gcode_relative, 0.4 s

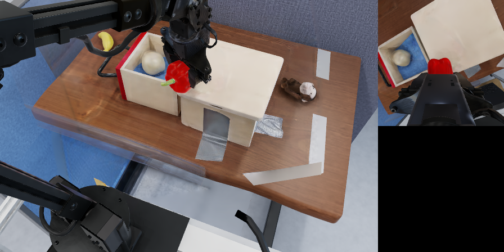R 253 -13 153, 26 8 -96, -37 -91 -17, 42. Camera -81 -176 520, 53 25 -81, 43 -90 0

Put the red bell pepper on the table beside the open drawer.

G91 G1 X0.8 Y0.5 Z-0.3 A0.9 B0.9 C-0.3 S0.0
